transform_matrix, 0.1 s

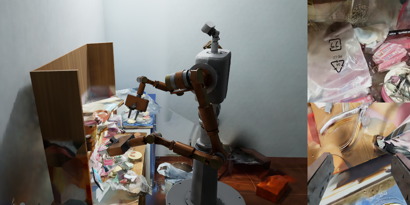R 505 -38 119, 14 45 -88, 99 -5 14, 43. L 419 469 150, 93 2 -37, 1 -100 -1, 84. Camera -334 1658 920, 35 -87 -34, -93 -37 0
right matrix: -0.021 0.990 0.143 0.505 0.892 -0.046 0.450 -0.038 0.452 0.137 -0.882 0.119; gripper: 0.043
left matrix: 0.368 0.014 0.930 0.419 -0.003 -1.000 0.016 0.469 0.930 -0.009 -0.368 0.150; gripper: 0.084

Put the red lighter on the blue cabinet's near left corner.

right matrix: -0.188 0.981 0.046 0.475 0.908 0.155 0.389 -0.020 0.375 0.115 -0.920 0.107; gripper: 0.040
left matrix: 0.367 0.013 0.930 0.419 -0.004 -1.000 0.016 0.469 0.930 -0.009 -0.367 0.151
